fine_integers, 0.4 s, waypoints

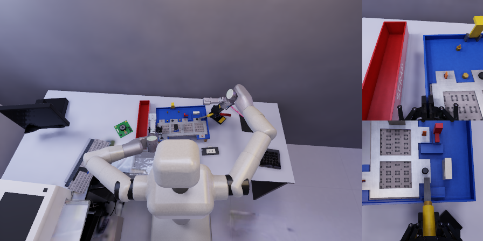R 545 -229 131, 6 43 -90, 100 2 7, 20. L 483 158 87, 79 2 -61, 3 -100 0, 4. Camera -182 1 1288, 51 -1 -86, -3 -100 0
54543,-22928,13078,-19609,-20355,-5219,1989,48281,15752,8689,-28130,-473,-13749,400

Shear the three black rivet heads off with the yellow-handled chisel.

54416,-22337,12407,-19590,-20372,-5179,0,48264,15795,8688,-28124,-414,-13711,0
